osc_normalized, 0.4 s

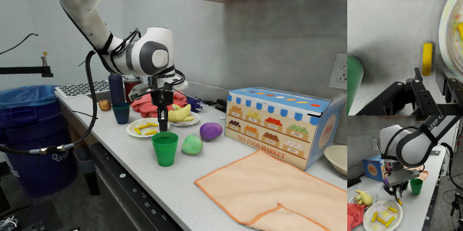R 559 141 33, -1 0 -100, 64 77 -1, 27. Camera 163 -340 351, 63 68 -37, 73 -69 -2

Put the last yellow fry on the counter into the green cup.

[-0.001, 0.002, -0.063, 0.000, 0.000, 0.000, 0.40]
